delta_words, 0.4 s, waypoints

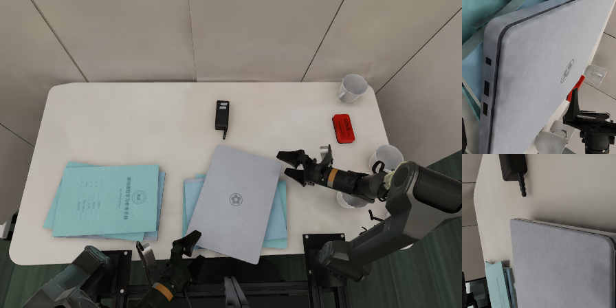R 206 774 295, -78 44 44, 41 90 -16, 95. L -50 786 54, 53 43 73, -8 -83 55, 100. Camera 864, 5 92 39, 100 -5 0

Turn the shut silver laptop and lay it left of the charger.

R right 1 down 16 away 3 tipaway 1 open 1 L left 1 up 1 away 2 tipaway 1
